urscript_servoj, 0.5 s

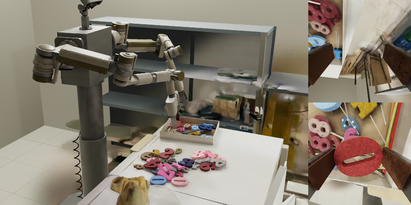R joints -16 109 -47 72 74 60, 461 126 72, 12 13 -98, 12 -99 -12, 70. L joints 10 38 -114 120 -82 -81, 454 332 138, 36 11 -93, -29 96 0, 79. Camera 979 -1683 882, -32 88 -34, 94 34 0
servoj([-0.2756, 1.8967, -0.8190, 1.2606, 1.2830, 1.0499]) # right
rq_move(42) # right
servoj([0.1706, 0.6606, -1.9856, 2.0983, -1.4300, -1.4194]) # left
rq_move(16) # left

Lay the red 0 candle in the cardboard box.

servoj([-0.3143, 1.9213, -0.7766, 1.2344, 1.2612, 1.0389]) # right
rq_move(76) # right
